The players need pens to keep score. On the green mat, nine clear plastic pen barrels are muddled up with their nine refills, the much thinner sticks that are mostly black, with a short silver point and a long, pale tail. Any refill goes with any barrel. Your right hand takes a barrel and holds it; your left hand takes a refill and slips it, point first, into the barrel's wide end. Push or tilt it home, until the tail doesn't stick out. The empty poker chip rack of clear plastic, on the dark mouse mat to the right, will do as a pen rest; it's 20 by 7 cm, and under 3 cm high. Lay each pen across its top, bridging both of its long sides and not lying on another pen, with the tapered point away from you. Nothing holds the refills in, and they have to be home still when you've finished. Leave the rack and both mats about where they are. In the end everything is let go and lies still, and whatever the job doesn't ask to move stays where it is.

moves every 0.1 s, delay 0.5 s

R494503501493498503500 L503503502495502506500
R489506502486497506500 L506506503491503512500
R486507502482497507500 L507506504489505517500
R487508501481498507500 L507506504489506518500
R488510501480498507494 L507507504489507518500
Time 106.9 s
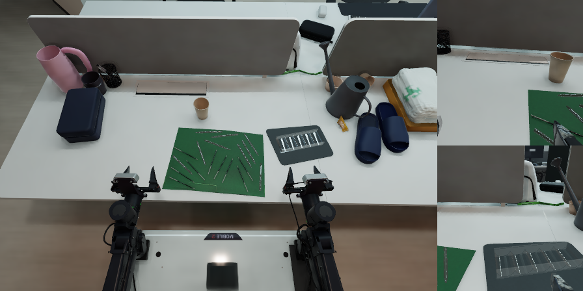C560 R575693341494501600600500506088 L429693341504504600600495497088

R487510501480499507494 L508507504489508517500
R486510501480499506489 L509506504489509517494
R486509501480500505492 L509506504489509516494
R487509501480500504488 L508507504489510516491
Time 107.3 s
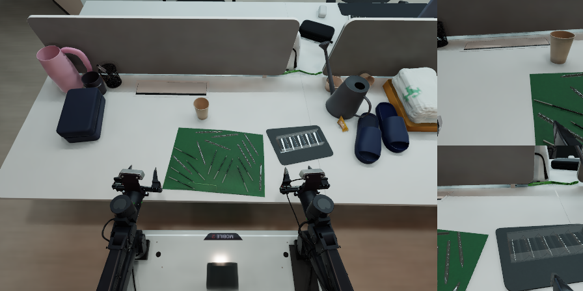C560 R571695342489515598599506510088 L430696342506515599600506493088

R486509501480501503492 L507507503490510516494
R486509500479501502488 L508507503490512516491
R486509500479501501492 L508506504490512515493
R486510500479502499488 L509506504490513515490
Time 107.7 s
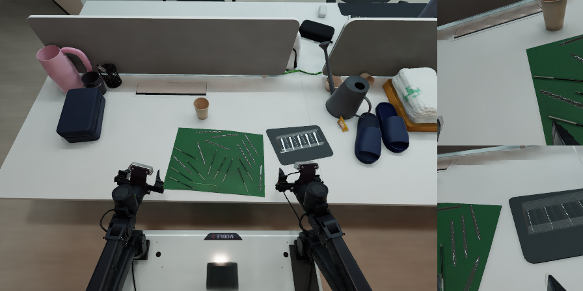C560 R564699342483542589598517511077 L433699343509534593594527481085

R485510500480502499492 L509507503490513514493
R486510499480503497488 L509507503490514514491
R487510499480503496492 L509507503490515513494
R487510498480503495488 L509507503490516512491
